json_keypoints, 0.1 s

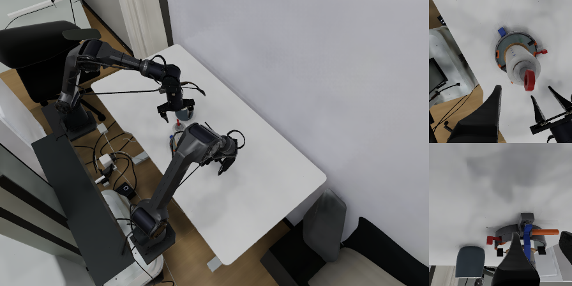R 348 -110 66, -12 56 -82, -97 -23 -1, 49. L 318 25 223, 0 0 -100, 93 -37 0, 81. Camera -2 -611 1095, 34 43 -84, 78 -62 0
{"right": {"points": [362.6, -177.4, 164.6, 381.5, -102.3, 66.7, 314.1, -118.1, 66.0]}, "left": {"points": [317.9, 24.5, 342.8, 364.5, 6.1, 222.6, 270.6, 43.9, 223.0]}}

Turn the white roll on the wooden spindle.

{"right": {"points": [361.4, -178.5, 168.3, 380.1, -103.3, 70.3, 311.8, -119.1, 70.1]}, "left": {"points": [315.9, 23.5, 347.8, 363.3, 4.2, 228.0, 269.2, 42.7, 227.7]}}
